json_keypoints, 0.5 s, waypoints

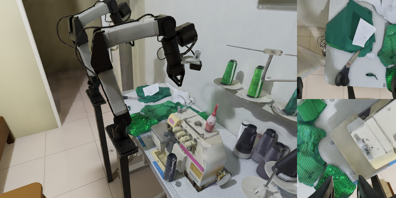R 266 -277 345, 32 -6 -94, -59 -79 -15, 28. L 278 269 396, 45 -1 -89, 2 -100 2, 98. Camera -180 -806 659, 42 75 -51, 87 -49 0
{"right": {"points": [226.8, -270.2, 458.3, 280.1, -258.2, 348.7, 251.3, -296.4, 341.2]}, "left": {"points": [223.9, 270.3, 503.7, 278.8, 209.8, 397.8, 276.6, 327.9, 395.1]}}

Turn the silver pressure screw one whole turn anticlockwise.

{"right": {"points": [238.4, -300.5, 398.9, 276.6, -309.1, 282.9, 229.7, -299.9, 276.8]}}
